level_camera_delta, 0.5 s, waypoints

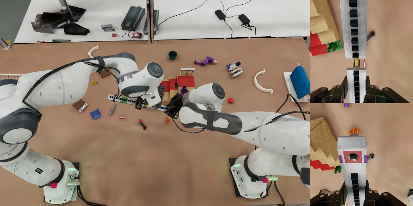R 59 968 440, -52 84 14, -21 4 -98, 33. L -98 959 476, -27 96 6, -22 0 -98, 33. Camera 1206, -1 90 44, 100 1 0

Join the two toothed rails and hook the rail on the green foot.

R499493495499500501467 L520499494499501495467
